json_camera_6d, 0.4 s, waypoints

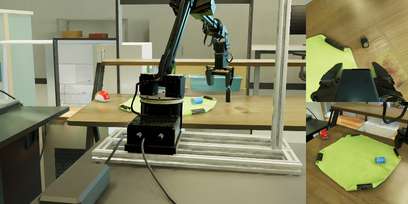R 217 -62 1247, 2 97 25, 84 12 -54, 51. Camera 250, -1 -98 -19
{"arm": {"position": [0.217, -0.062, 1.247], "rotation": [0.547, -0.219, 0.808, 0.837, 0.116, -0.535], "gripper": 0.051}}

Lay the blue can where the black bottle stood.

{"arm": {"position": [0.147, -0.042, 1.227], "rotation": [0.781, -0.129, 0.611, 0.624, 0.163, -0.764], "gripper": 0.051}}
